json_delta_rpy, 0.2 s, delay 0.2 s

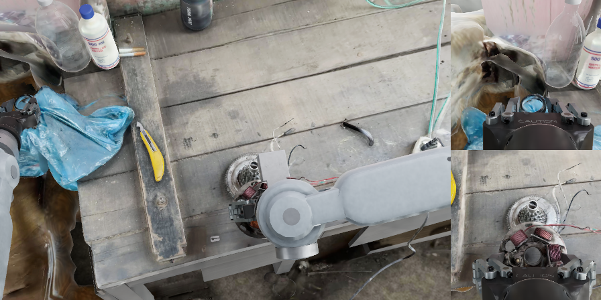R 396 -50 99, 35 -3 -93, -7 -100 0, 92. L 728 389 120, 83 -4 -56, -5 -100 0, 44. Camera 111 87 1006, 42 -9 -90, -22 -98 0

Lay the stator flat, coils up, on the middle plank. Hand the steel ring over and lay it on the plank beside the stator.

{"right": {"position": {"x": 13.5, "y": -4.7, "z": 18.0}, "rotation": {"roll": 0.0, "pitch": 0.9, "yaw": 0.0}, "grip": 0.51}, "left": {"position": {"x": -5.9, "y": -21.3, "z": 1.7}, "rotation": {"roll": 0.0, "pitch": -0.4, "yaw": -3.8}, "grip": 0.00}}
